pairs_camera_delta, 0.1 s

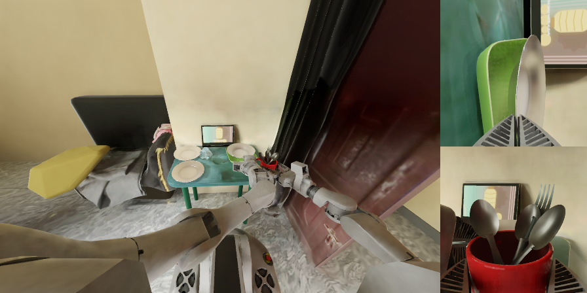R 279 108 716, -41 -31 86, 91 -22 36, 91. L 164 76 825, 2 -17 99, 1 -99 -17, 2. Base. Camera 575, 0 -86 -52

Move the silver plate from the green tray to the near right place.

R: position x=+0 y=+0 z=+0 grip=-41 | L: position x=+2 y=-9 z=-15 rotation rx=+0.0 ry=+0.2 rz=+0.1 grip=-2 | base forward=+0 left=+0 turn_left=+0.0
